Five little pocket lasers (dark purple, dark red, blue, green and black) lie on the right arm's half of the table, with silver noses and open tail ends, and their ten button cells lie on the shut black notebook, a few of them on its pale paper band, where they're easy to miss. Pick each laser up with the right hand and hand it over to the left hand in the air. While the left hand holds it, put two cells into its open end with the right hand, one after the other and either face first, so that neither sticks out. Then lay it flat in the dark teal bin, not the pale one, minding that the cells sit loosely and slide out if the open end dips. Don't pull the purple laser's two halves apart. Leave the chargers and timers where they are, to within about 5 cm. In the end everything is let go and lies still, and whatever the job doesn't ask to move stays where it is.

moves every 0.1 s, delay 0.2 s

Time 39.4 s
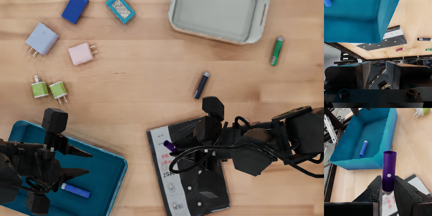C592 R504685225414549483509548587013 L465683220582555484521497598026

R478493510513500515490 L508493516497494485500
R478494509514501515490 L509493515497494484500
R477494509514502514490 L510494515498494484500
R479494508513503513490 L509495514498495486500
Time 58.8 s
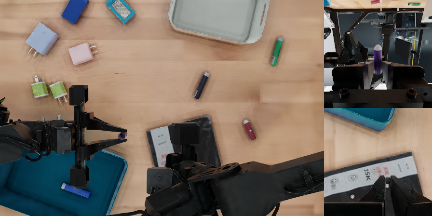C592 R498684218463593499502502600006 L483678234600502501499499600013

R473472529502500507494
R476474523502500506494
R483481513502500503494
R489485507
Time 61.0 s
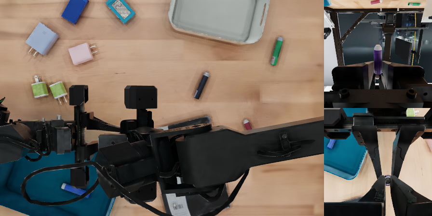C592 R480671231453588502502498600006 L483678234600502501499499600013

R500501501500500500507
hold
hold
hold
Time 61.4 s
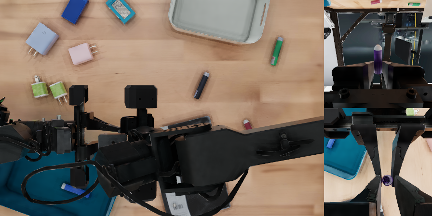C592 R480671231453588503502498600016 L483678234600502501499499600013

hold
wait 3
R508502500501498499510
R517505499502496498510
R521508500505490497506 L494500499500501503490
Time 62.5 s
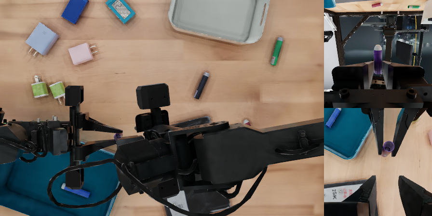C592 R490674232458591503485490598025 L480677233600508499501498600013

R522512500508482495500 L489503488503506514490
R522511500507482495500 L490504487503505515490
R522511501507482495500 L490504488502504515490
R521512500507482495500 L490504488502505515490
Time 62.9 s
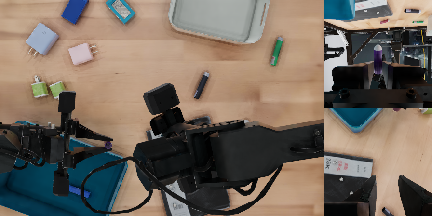C592 R500678232463593502459482590025 L475679228595530492510495599013

R522512499507482494500 L490505487503505515490
R522512499507482495500 L491506487503505515490
R522511500506482495500 L491506487503504515490
R521512500506481495500 L491506487503504515490
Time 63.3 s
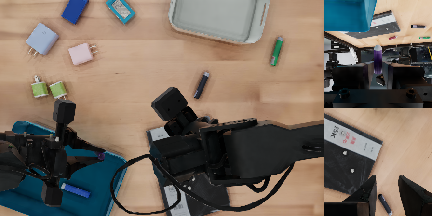C592 R508682232469595502440479577025 L471681223587547488517495598013

R521512500506481495500 L491506487503504515490
R522512500506481495500 L491507487503504515490
R522512500505481495500 L492507487503503515490
R521512500504482495500 L492508486504503515490
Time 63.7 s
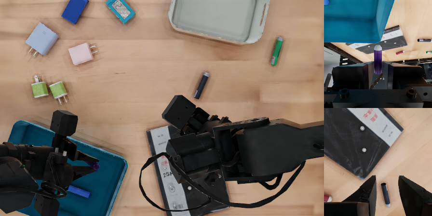C592 R517686232475597502420478557025 L468683218575565486523495597013

R521513501504482495500 L492508488504503515490
R521513500504481495500 L492510487503503515490
R521513500504480495500 L492510488503503515490
R521513500504480495500 L493510488504502515490
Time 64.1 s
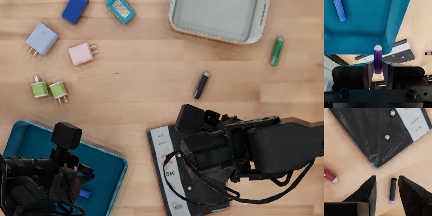C592 R526691233482598502407482533025 L465686213559580487528496596013

R521514500503481495500 L493510489504502515490
R521514500503481495500 L493511489504502516490
R520514500503481495500 L493512490505502516490
R520515500502481495500 L494512490505502515490
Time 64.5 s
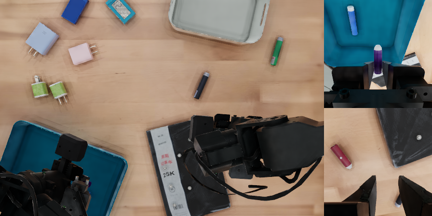C592 R535696233488599502401488506025 L462690209540591489531498595013

R518514500502482495500 L495512492504502514490
R512509500501488497500 L497508495503501509490
R509508500500491498500 L498507497503500507490
R509509500500491498500 L498508497503500507490
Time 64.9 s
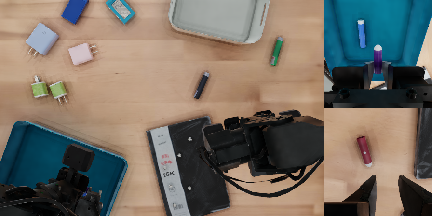C592 R543701234495600502402495481025 L459694205521598494534499594013

R509509500501490497500 L498507497502500507490
R507507500501492498500 L499506498502500506490
R504505500500495499500 L499504498501501504490
R503505500500496499500 L500503499501500503490
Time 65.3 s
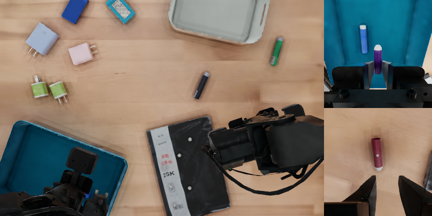C592 R546704234498600502405498469025 L459697204511599497534499594013

R502504500500496499500 L499503500501500503490
R502505500500496498500 L500504500501500503490
R502505500500496499500 L499504500501501504490
R503506500500496499500 L499504500502500504490
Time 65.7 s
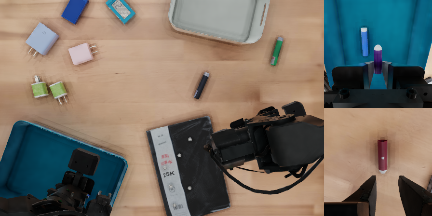C592 R548705234499600502407500464025 L458698204507600499534499594013

R502504500500496499500 L499503500501500503490
R501502500 L500502500
hold
hold
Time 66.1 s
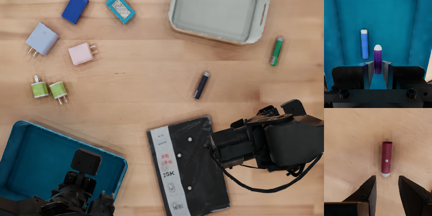C592 R548707235500600502409501459025 L458700204502600500535499594013

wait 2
R500509498500502500500 L501511499
R501518497500505500500 L500521499
R501521497500504500500 L500531500
R501518498 L500535501
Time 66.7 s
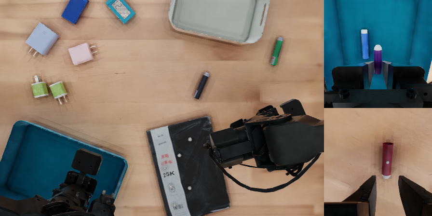C592 R549709234501600502408501460025 L458702204502600500535500594013

R501510500500500500475 L500529501
R501504500500500500475 L500521500
R498490500500500500486 L500510500501500500514
R495481500500500500487 L500503500501500500512
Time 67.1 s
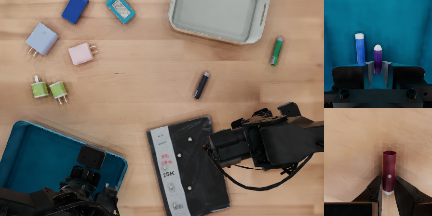C592 R549715234500600502407501463013 L458714204502600500535500594013

R490478500499505505487 L501494500500500500513
R487480500498511510487 L500488500500500499505
R485482500497515513490 L501478502
R485485501497515513490 L502471504
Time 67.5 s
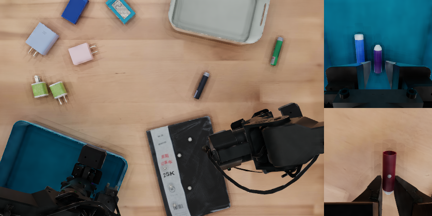C592 R546708233497600501406497466013 L458714204502600500535499594025

R483486501496515513490 L502470507499500497500
R483486500495515513490 L503473508498500495500
R482487500495514512490 L503479508497499490500
R482488500494514512490 L502484508496499488500
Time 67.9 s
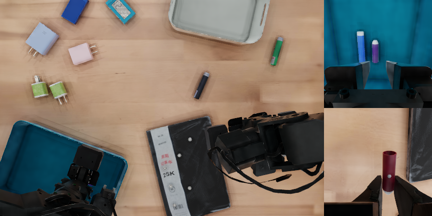C592 R539702233476597498403476490013 L459703206506600498534500594026

R481488500494514513490 L503487507496499487500
R481488500493514513490 L503488507496499487500
R482489501492514512490 L504487508496498486500
R482490499491513512490 L504487508496498486500
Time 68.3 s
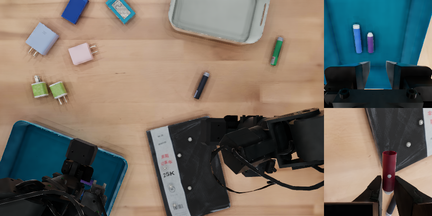C592 R531698232459591497409460511013 L460697208523597493533499594026

R481490500491513512490 L503488510497498487500
R481490500491513512490 L503488509497498486500
R481490501490513512490 L504489509497498486500
R481491501490513512490 L504489510497498487500
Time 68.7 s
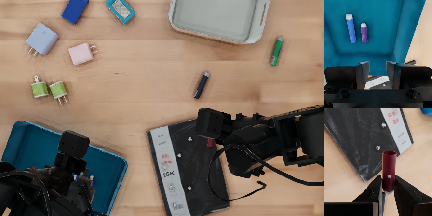C592 R524694232444583495421448533013 L461692212541591490531497595026

R481491500489512512490 L504489511497497487500
R481491500489512512490 L504490511497497487500
R481492500488511512490 L505490511497497486500
R481493500488510511490 L505490511497497486500
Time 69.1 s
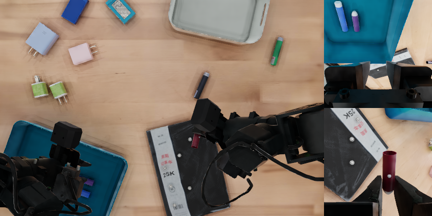C592 R517691231432573495435443551013 L463688215556582488527496596026

R481493501488510511490 L505491512497497486500
R481493501487510511490 L505491512497497487500
R481493501487509512490 L505491512497496487500
R482494501487509511490 L506491512497496486500
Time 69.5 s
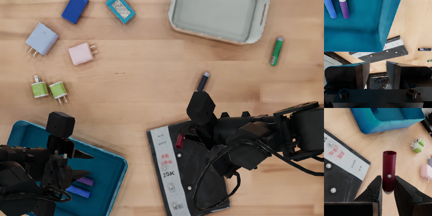C592 R508688231419558495456445571013 L465685220572568487522495597026

R482495501486508511490 L506492513497496487500
R482494500485508511490 L506493512497496487500
R481494500485507512490 L507493512498496487500
R481494501486507512490 L507494513498495487500
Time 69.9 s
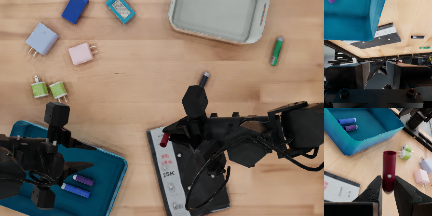C592 R501686231411546495471453584013 L467682224583555489517495598026

R481494501486506512490 L507493513497495487500
R481495500485506511490 L507494512497495487500
R481495501484506511490 L509495512497495487500
R482495501485505511490 L509496510498496487500
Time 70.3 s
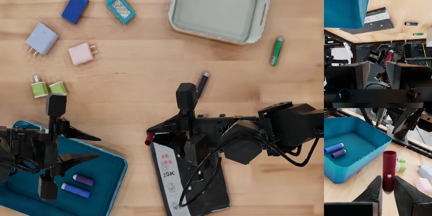C592 R492683231404528496488470595013 L471679229593536493509496600026

R489497500491503507490 L506497507498497492500
R491498500493502506490 L505499505499497494500
R490497501492502507490 L506499505499497493500
R490498501492501507490 L506498504499497493500
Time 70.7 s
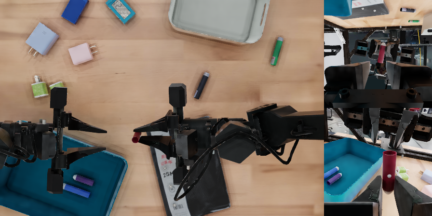C592 R487682231402518498495484599013 L474677232597524496505497600026

R492497500493501505490 L505498504499498495500
R493499500495501504490 L504500503499498496500
R494499501495501504490 L503500502499499497500
R495500501496501503490 L503501501499499497500
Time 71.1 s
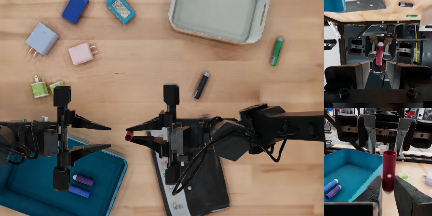C592 R484681232400510499498493600013 L476677233599516499501498600026

R495498501496501503490 L502501500
R495499500496501503490 L503499501499499497500
R496500500497501502490 L502500501
R498499501
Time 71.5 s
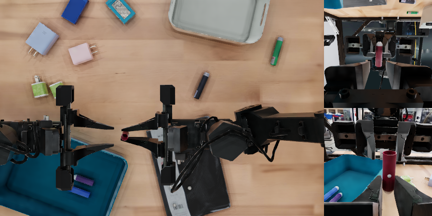C592 R482681232400506500500499600013 L477677233599512500500500600026

hold
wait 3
L506501501
L513501501
L514501501
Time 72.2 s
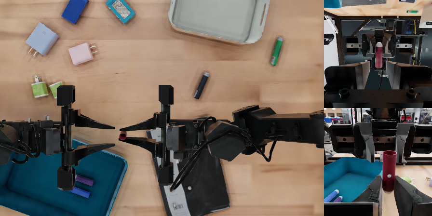C592 R481681232400504500501501600013 L478677233599511500500500600026

L512500500
L507499501500499499473
L503499500500499499473
L500500499500500500484
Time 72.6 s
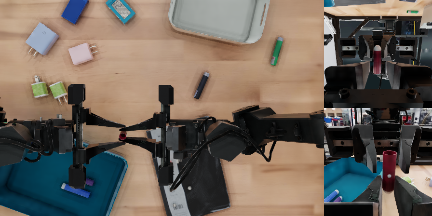C592 R481681232400504501501501600013 L482678234599511501499500600021

L500500500500500500487
L500499500500500500487
L500500500500500500487
R500501500500500500514
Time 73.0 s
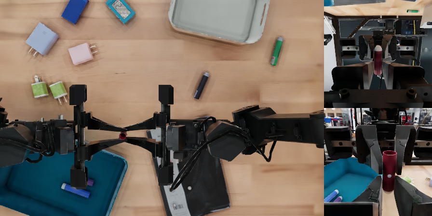C592 R481681232400504501501501600013 L483678234599511501499500600013

R500501500500500500512
R500500499500499500509
hold
hold
hold
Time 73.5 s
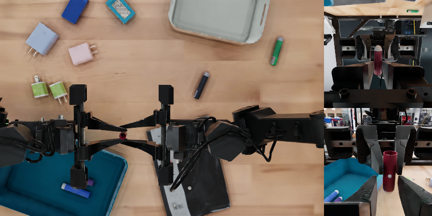C592 R481681232400504501501501600023 L483678234599511501499500600013

R509503496500500500492
R518505493500500500492
R522507487499498492495
R520509485497496485500
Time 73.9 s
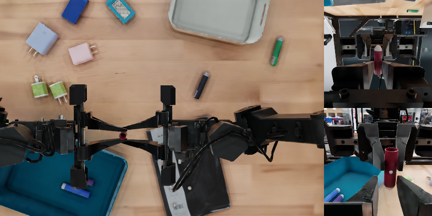C592 R483682231400504500500501600019 L483678234599511501499500600013

R518510484496495481500
R518511483496494481500
R518509482497495481500 L500500500500500495490
R517510482498496480500 L501500500500500491490
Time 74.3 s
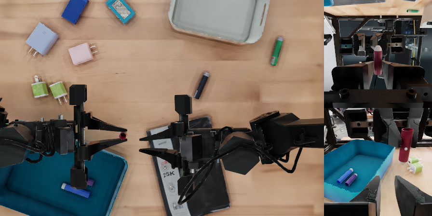C592 R491685226403524495496505600016 L483677234599511501499500600013

R516510482498496480500 L500499500500500493490
R516510481498497480500
R516510482499498480500
R517511481499498480500
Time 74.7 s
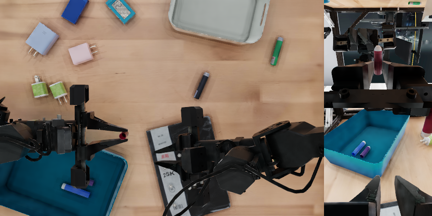C592 R498689219414549490493509599016 L483677234600502501499499600013

R516511482500499480500
R516511481500499480500
R516512482501500480500
R517514482502500480500
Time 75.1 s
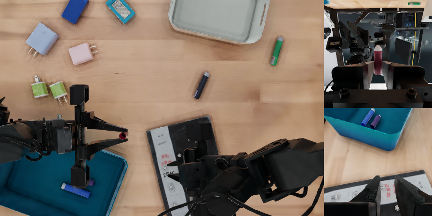C592 R504693212431571489494510599016 L483677234600502501499499600013

R517514482503501480500
R514512482503501482500
R509508489502501488500
R507507492502500490500
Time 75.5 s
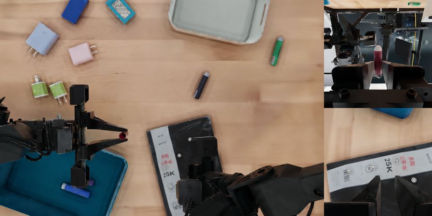C592 R511698205453588493497507600016 L483677234600503501499499600013

R507508492502501490500
R508508491502501491500
R506506493502501493500
R503504496502501495500
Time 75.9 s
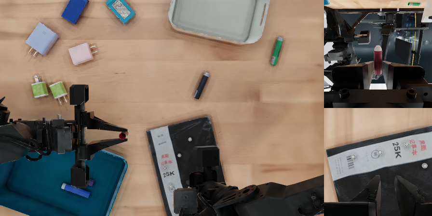C592 R514701201466594497499503600016 L483677234600503501499499600013

R502503497501501496500
R502505497501501496500
R502504497501500496500
R502504498501500496500
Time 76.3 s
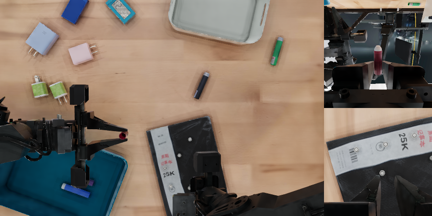C592 R515703199473596500501500600016 L483677234600503501499499600013

R502504498501500496500
R502504498501501496500
R500502498
hold
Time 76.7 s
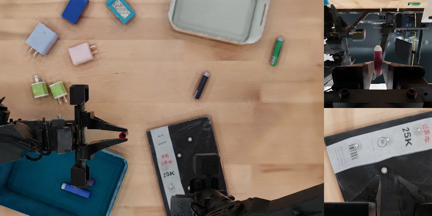C592 R516705199479598502501498600016 L483677234600503501499499600013

hold
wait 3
R497505500
R495512500
R495514500
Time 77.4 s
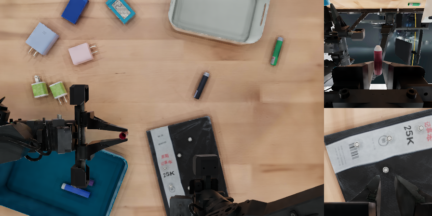C592 R516706198480598502502498600016 L483677234600503501499499600013

R497515500
R498510500
R499507501
R500502501500500501483
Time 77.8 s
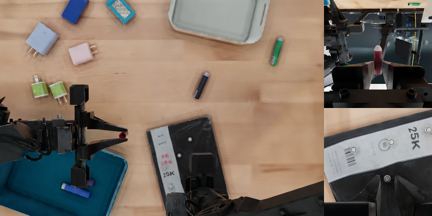C592 R514711198479598502502498600016 L483677234600503501499499600013

R500501500500500500483
R500500500500500500494
R500500500500500500494
R500500500500500500494
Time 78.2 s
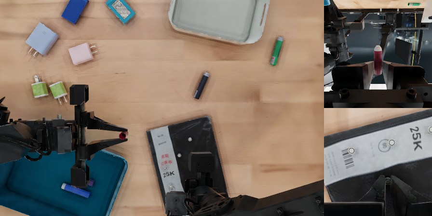C592 R514712198479598502502498600006 L483677234600503501499499600013

R498491503
R497481506
R490469517499500503494
R482461527498500506494
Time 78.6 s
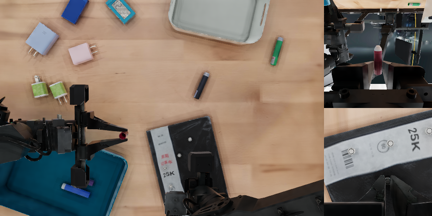C592 R514710199480598502502498600006 L483677234600503501499499600013

R477458534498500508494
R475460536499499509494
R474462537500500509494
R473463537500500509494
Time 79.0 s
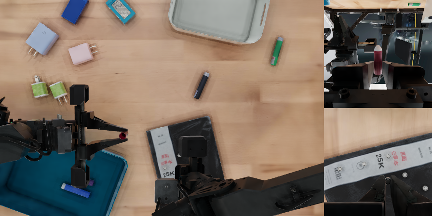C592 R506695210472596500502501600006 L483677234600503501499499600013

R472462537501500509494
R471462537502501509494
R473465529502500508494
R476469523502500507494
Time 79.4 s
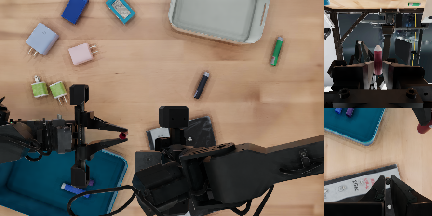C592 R494680224460592499501501600006 L483677234600503501499499600013

R483478513501500504494
R488485507
R494494502
R498499500
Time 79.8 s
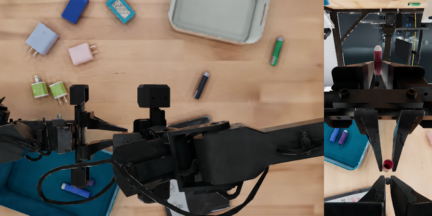C592 R485669231453588501501500600006 L483677234600503501499499600013

hold
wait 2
R496502500
R492502500501501500494
R491504500
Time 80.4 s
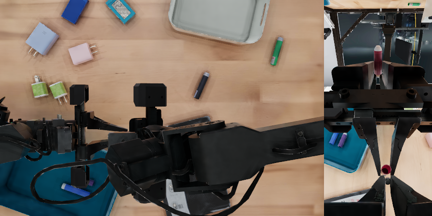C592 R484669232453588501502500600006 L483677234600503501499499600013

R493505500
R496503500
hold
R499499501500500501514
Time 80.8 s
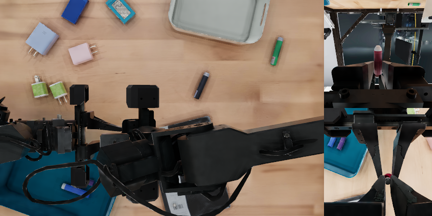C592 R481671231454589502502499600006 L483677234600503501499499600013

R499500500500500501510
R500500500500500500507
hold
hold
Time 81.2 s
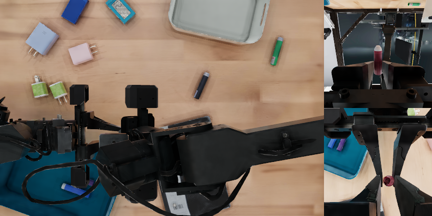C592 R481671231453588502502499600016 L483677234600503501499499600013

hold
R510505499
R519508498
R525515495500500497500
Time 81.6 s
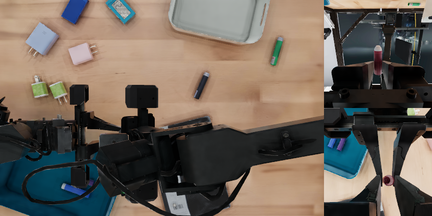C592 R482671231454589502502499600016 L483677234600503501499499600013

R528519495499500495500
R528521495499500494500
R527524494499500494500
R526526494499500493500
